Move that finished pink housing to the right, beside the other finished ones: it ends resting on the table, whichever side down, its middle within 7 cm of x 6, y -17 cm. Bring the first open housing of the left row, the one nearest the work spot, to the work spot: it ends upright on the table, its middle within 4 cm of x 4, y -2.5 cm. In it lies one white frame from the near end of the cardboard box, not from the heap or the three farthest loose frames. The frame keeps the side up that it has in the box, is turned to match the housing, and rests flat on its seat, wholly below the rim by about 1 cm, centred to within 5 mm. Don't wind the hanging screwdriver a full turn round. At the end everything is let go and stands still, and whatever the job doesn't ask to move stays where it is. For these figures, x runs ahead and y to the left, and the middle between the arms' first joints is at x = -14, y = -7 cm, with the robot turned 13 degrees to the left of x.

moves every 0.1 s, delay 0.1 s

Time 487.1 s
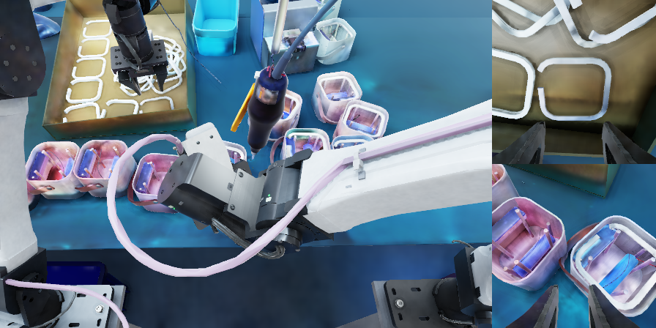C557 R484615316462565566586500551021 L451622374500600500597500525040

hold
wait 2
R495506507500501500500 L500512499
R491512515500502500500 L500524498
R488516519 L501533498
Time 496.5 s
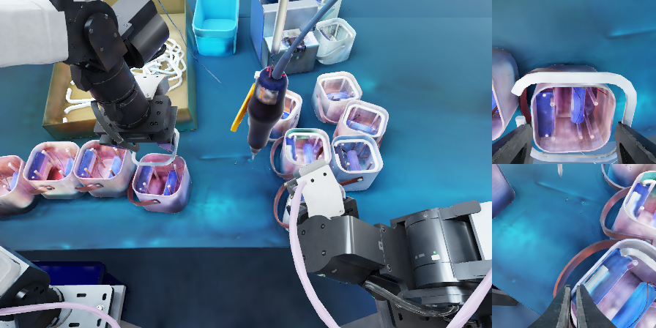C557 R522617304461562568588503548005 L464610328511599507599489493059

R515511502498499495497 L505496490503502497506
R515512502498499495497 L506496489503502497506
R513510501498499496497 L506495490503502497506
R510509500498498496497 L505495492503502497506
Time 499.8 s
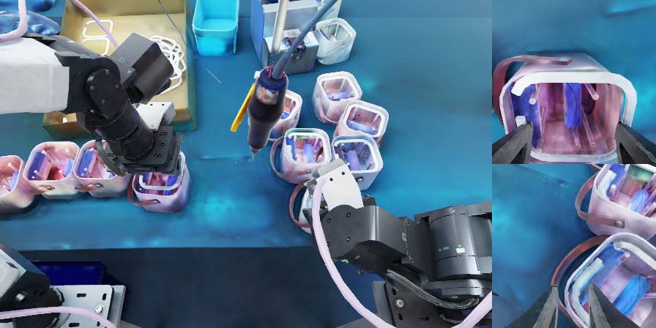C557 R530619306464567565588501548023 L465620322514599509599487489059

R518473509499500497514 L495503497500500500506
R527479510497499494514 L494501497500500500506
R531477512497499494507 L493499497500500500506
R530471512497498497513 L493499498500501500506
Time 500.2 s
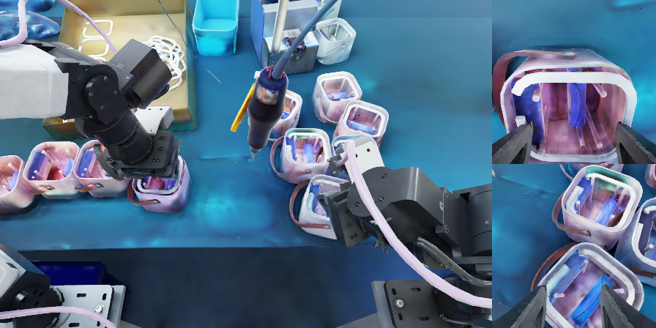C557 R539611310468570564591503542038 L464621321514599509599487490059

R529472510496496496513 L493500497500501500506
R528475509496495495508 L492501495500501500506
R527475508496493495514 L493501495500501501506
R527474508496492496514 L494502496499501501506
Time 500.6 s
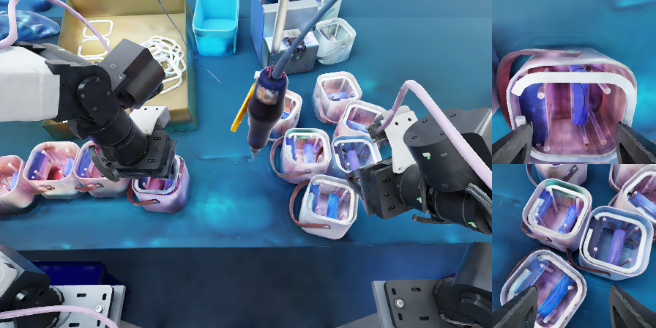C557 R550605314473574562593503537054 L463620321515598510598486490059

R525472508497492497507 L495502497499501502506
R523470509498491498514 L495503497498500502506
R522470509498490497513 L495504497498500503506
R522473510498490497507 L495504497497500504506
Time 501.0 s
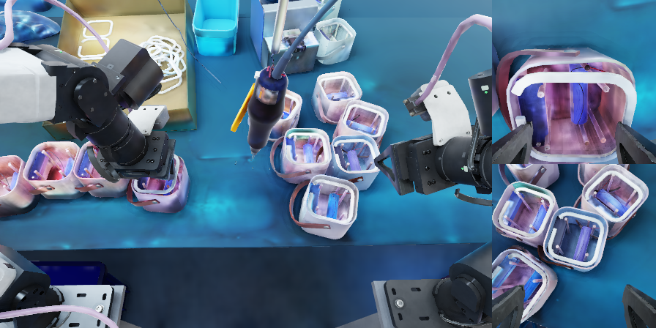C557 R563597319478579557595503532076 L463620321516598510598485489059

R518475509499489497514 L495505498496500505506
R513477507500489498514 L495505498495500506506
R510478506501490498507 L496504498495500506506
R508480507502491498500 L496502498496500506506
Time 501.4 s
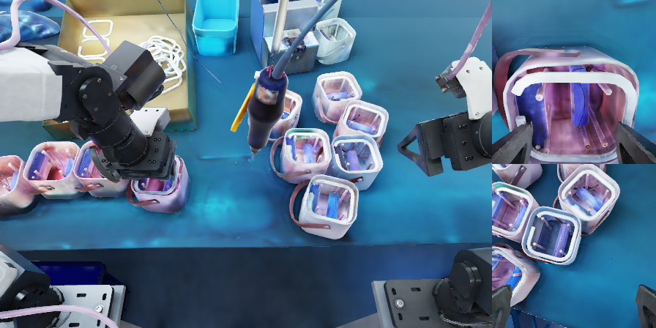C557 R571593321478583551594504533089 L463621321514599508599487490059

R507482506503492498500 L495501498496500506506
R505484506504493498500 L494501498497500506506
R504484506504494498500 L495501498497500506506
R502485506505495499500 L495501499498500506506
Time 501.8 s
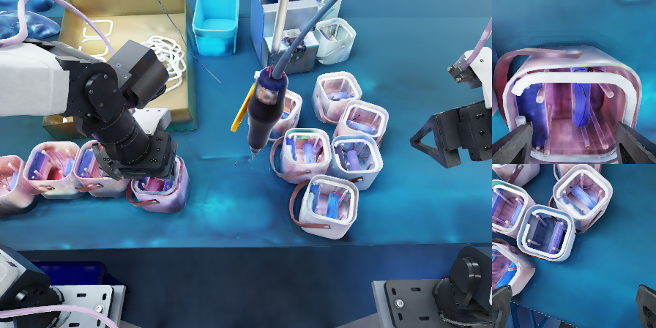C557 R573591322477584549593504536089 L463622321513599506599488490059

R501486506505496499500 L497503499496500508506
R499488505505496499500 L498504499494500509506
R499488505505496499500 L501505500493499509506
R499487506505497499500 L502505501493499509506
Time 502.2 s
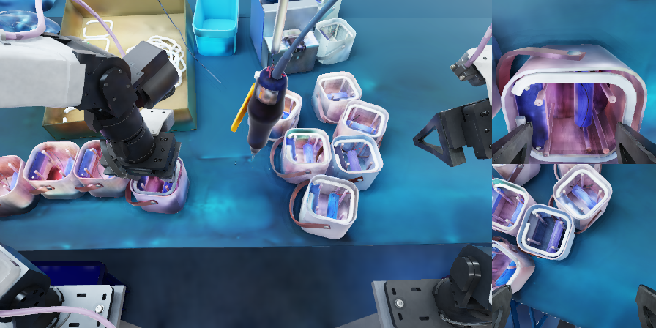C557 R574591322477584548593505537089 L463623321505600502599495489059

R499487506505497499500 L502503500496499506506
R499489505505497499500 L502502500498499503506
R499494503503498499500 L502502499499500500506
R500498502 L502502500499500500506
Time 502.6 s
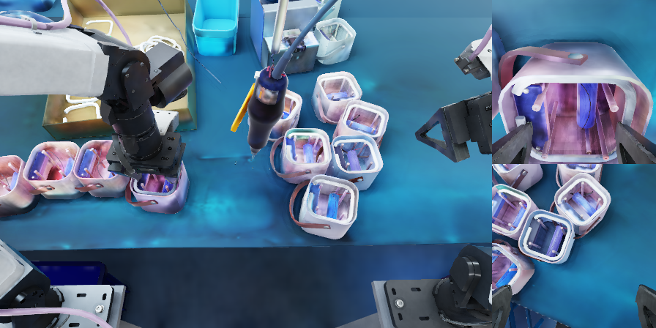C557 R574588323476583550592503539089 L463623321499600497600501490059

R500499502 L502502500499500500488
R500498502 L502502500499500500488
R500498502 L502501500500500499491
R501499502 L502499500
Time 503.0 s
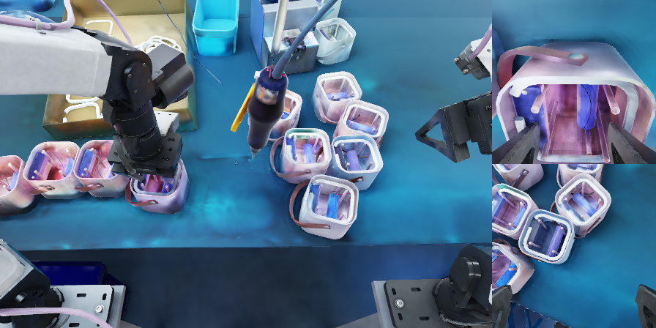C557 R574588323476583550592503540089 L463624321498600496599502490048

L502499501
R500500500 L500500500500500500500
R500500500
hold
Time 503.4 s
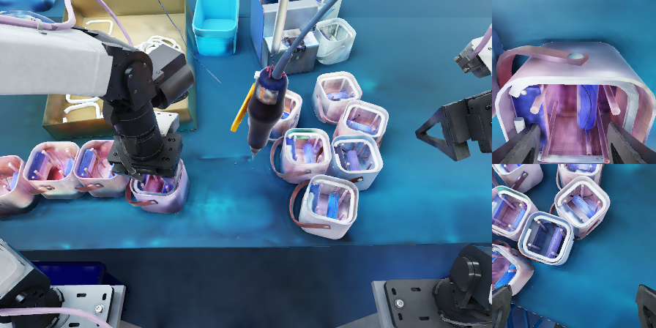C557 R574587323476583551592502540089 L463624321498600496599502490048

hold
L500493500500500500489
L500486500500500500489
L496481501507500499486
L491480502513500498492
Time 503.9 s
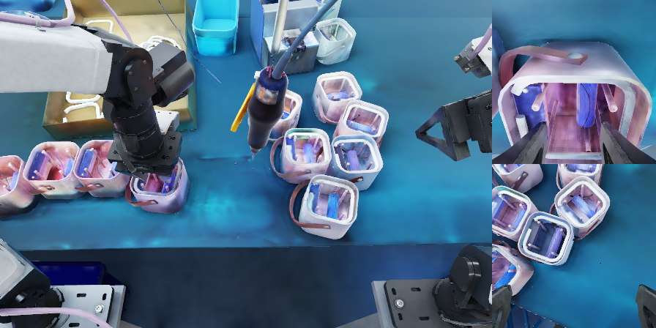C557 R574587323476583551592502540089 L463623321498600497599502490035

L484484502520500497495
L481492504523500497500
L481499507525500498500
L483500512527500498500
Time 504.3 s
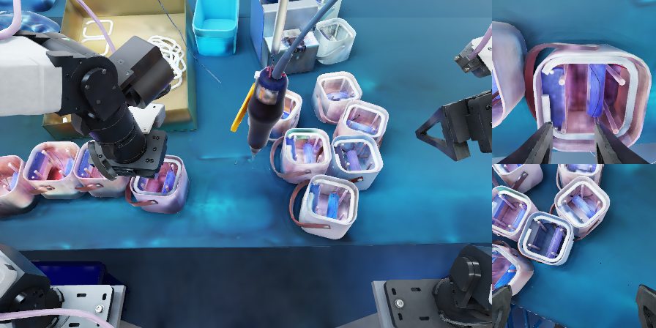C557 R574587323476583551592502540089 L458618319501599516600500491029

L485500516528500497500
L487499518529501496500
L493503517522501497500
L497506516515501499500
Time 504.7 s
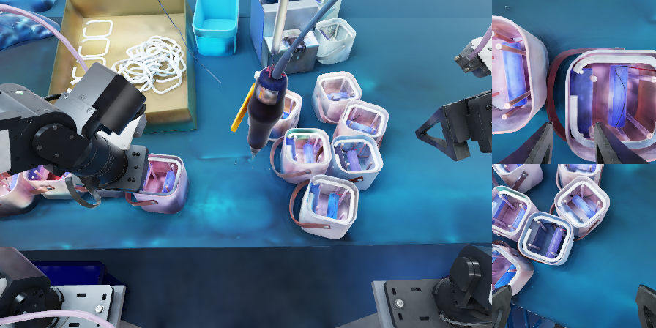C557 R574587323476583551592502540089 L453619320504593536600499491029

L501506515510501500500
L501504512507501500500
L500502509505501500500
L499500507504500500500
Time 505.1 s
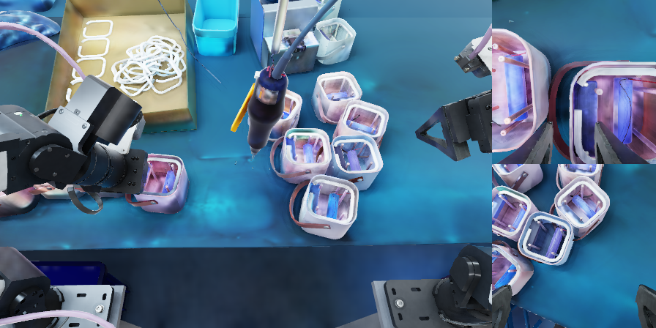C557 R574587323476583551592502540089 L453621322505590543600499490029

L499501505503500500500
L498501504503501501500
L498501505503500501500
L498501504503501501471
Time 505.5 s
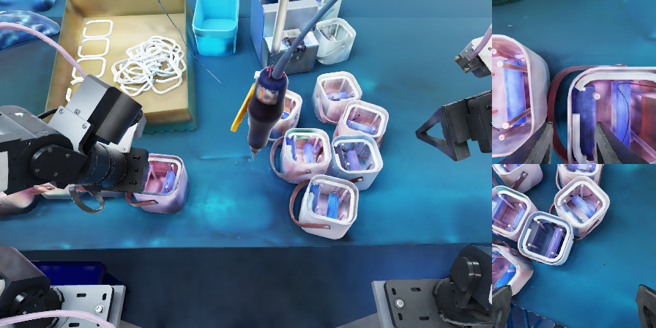C557 R574587323476583551592502540089 L453621323505590544599499490029

L499501502502500500471
L499500501501500500489
hold
hold
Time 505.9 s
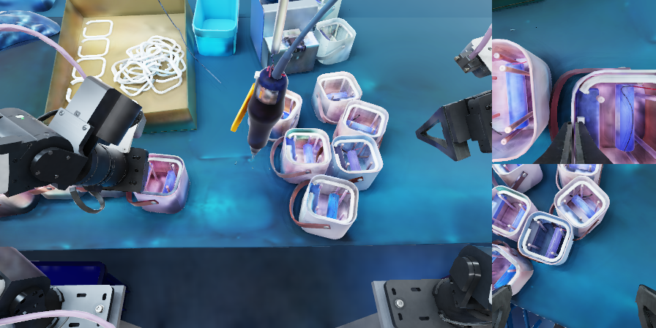C557 R574587323476583551592502540089 L453621323505589545599500490002

hold
L500498500
L500495501
L500491501
L500487501
L500487501
L502487502
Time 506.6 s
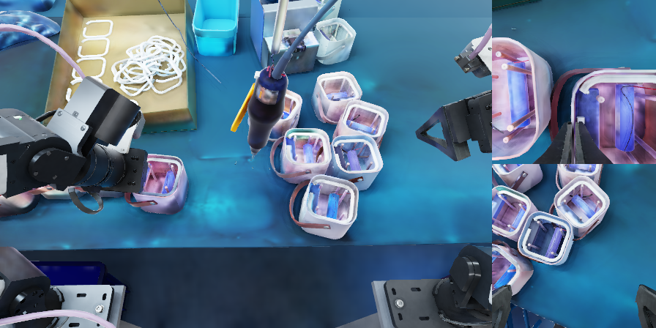C557 R574587323476583551592502540089 L452621323504589545599501489002

L503487503
L503488504
L504488504
L504488505
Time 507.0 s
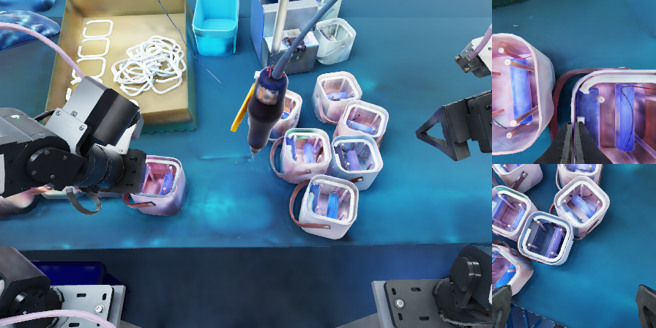C557 R574587323476583551592502540089 L452620322504590544599501489002

L504489505
L503492503
L501497501
hold
